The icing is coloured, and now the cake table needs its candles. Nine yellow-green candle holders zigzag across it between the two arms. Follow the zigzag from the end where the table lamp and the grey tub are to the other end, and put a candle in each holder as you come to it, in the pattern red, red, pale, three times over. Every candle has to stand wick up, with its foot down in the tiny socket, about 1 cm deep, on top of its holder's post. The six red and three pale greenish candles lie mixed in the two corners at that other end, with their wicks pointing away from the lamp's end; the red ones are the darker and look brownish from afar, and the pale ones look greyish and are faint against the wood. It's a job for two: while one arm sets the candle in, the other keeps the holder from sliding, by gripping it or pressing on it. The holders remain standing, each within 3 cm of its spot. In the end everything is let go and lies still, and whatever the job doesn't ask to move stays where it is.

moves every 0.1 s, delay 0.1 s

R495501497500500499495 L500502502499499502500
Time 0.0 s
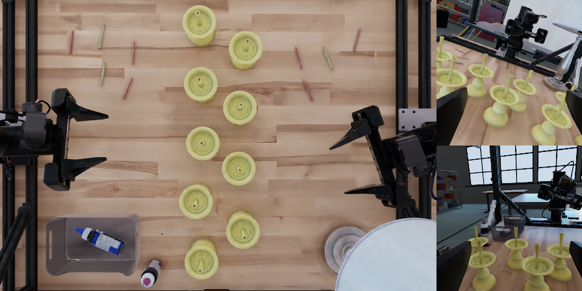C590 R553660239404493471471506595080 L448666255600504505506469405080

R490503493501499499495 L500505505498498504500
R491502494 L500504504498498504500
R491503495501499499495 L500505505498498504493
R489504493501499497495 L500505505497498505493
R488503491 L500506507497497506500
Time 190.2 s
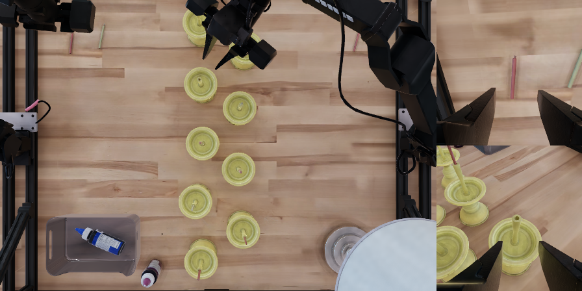C590 R495678292448560439424501566029 L412700315498600491600501492033

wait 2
R498501498 L500503500
R497503496 L500506500
R495505494500499500500 L500509499500501500493
R494506493500498500500 L500510499500501500493
R495506494 L500510499500501500495
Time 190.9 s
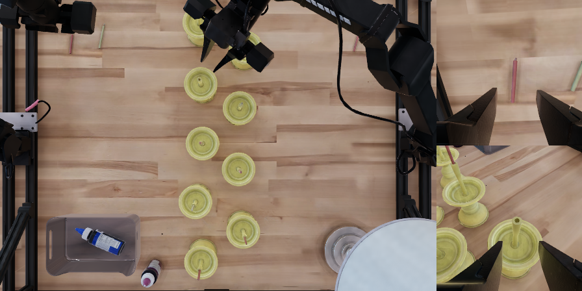C590 R493680290448560439424501565029 L412702315498600491600501492029

R495505495500499500494 L500509499500501500493
R495504495500499500494 L499508498500501500494
R496504495 L499507499
R497503496 L499507499
R497504497 L500506499
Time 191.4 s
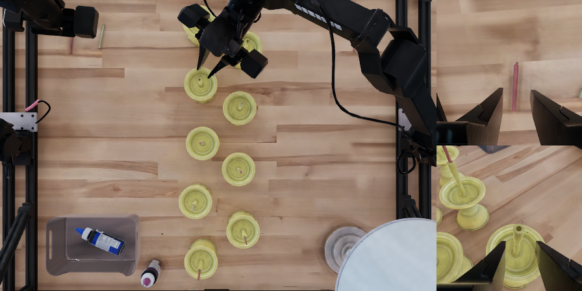C590 R491682287450560438423501564024 L411706314499600491600501491021

R497502497 L500505500
R498502497500499500500 L500505500500501500500
R498502498 L500505500
R498502498 L500504499
R498502498 L499504499
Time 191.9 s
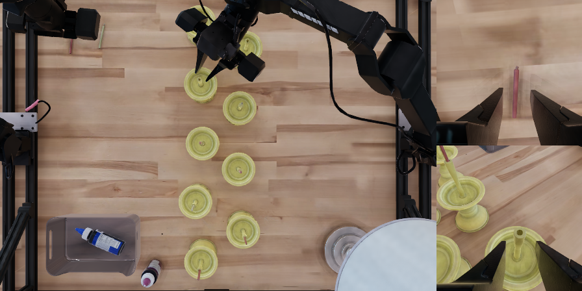C590 R490684286450560437422502563023 L411709314499600492599500490021

R498502497 L499504499
R498502497 L500504500
R498502498 L500504500
R498502498 L500504500499501500495
R498502498 L500505499499501500495
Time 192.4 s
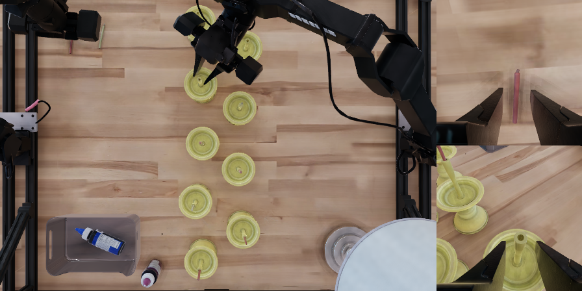C590 R489685285450560437422501563023 L411711314499600491599500490020

R498502498 L500504499
R498501498 L500503499
R498501498 L500502500
R499501499500500500491 L500502499500500501495
R500500499500500500491 L500501500500500500495
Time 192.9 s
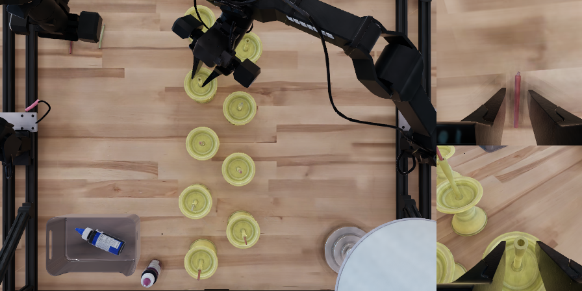C590 R488686284450560437422501563022 L411712314499600491599500489016

R500500500500500500486 L500501500500500500486
R500500500500500500490 L499502499500500500488
R499499500500500500495
hold
hold
